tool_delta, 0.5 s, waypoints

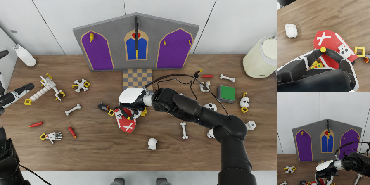R -40 770 228, 3 94 -35, -94 15 32, 5, tips -6 144 174, -4 168 169, -12 129 110, -34 125 105, -51 127 109. L -326 441 259, 84 10 54, -9 -95 31, 101, tips 60 89 168, 57 218 158, 41 131 105, 62 128 97, 78 128 96. Camera 849, 0 91 41, 100 0 0

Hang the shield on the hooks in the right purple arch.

R403428435460446508495t500500500i500501500 L500500500
